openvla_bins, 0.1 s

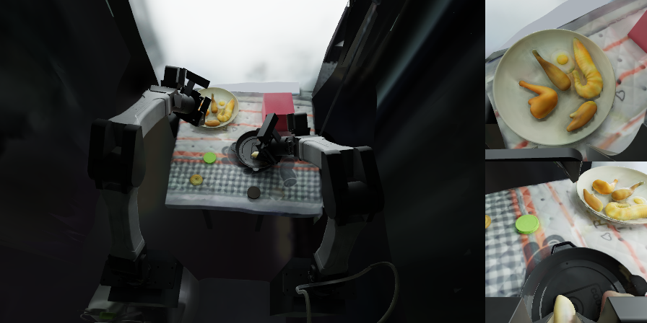R 62 -19 964, -74 1 67, 40 -80 45, 22. L -163 -146 985, 35 -5 94, 83 49 -28, 57. Camera 849, 2 -49 -87

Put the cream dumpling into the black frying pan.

128 128 128 128 128 128 0 127 146 116 130 129 128 196
